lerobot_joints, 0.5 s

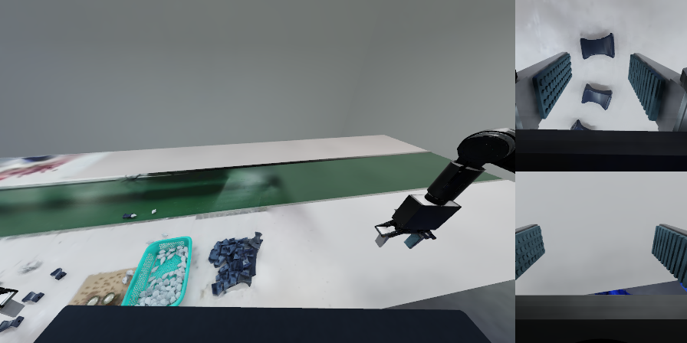R joints 18 5 -111 98 105 29, 377 -441 92, 2 1 -100, -4 -100 -1, 84. L joints -31 -48 -114 104 -118 13, 209 678 49, 0 0 -100, -25 97 0, 50. Torso joints 54. Base. Camera 100 0 559, 84 1 -54, 1 -100 -1
{"right_j1.pos": 18.2, "right_j2.pos": 4.6, "right_j3.pos": -111.0, "right_j4.pos": 98.1, "right_j5.pos": 105.3, "right_j6.pos": 28.8, "right_grip.pos": 100, "left_j1.pos": -31.2, "left_j2.pos": -47.8, "left_j3.pos": -114.2, "left_j4.pos": 103.8, "left_j5.pos": -118.5, "left_j6.pos": 12.9, "left_grip.pos": 59, "t1.pos": 54.0, "forward.pos": 0.0, "left.pos": 0.0, "turn_left.pos": 0.0}

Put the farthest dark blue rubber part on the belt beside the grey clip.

{"right_j1.pos": 18.2, "right_j2.pos": 4.6, "right_j3.pos": -111.0, "right_j4.pos": 98.1, "right_j5.pos": 105.3, "right_j6.pos": 28.8, "right_grip.pos": 100, "left_j1.pos": -26.9, "left_j2.pos": -52.9, "left_j3.pos": -117.6, "left_j4.pos": 102.5, "left_j5.pos": -114.2, "left_j6.pos": 7.4, "left_grip.pos": 59, "t1.pos": 54.0, "forward.pos": 0.0, "left.pos": 0.0, "turn_left.pos": 0.0}
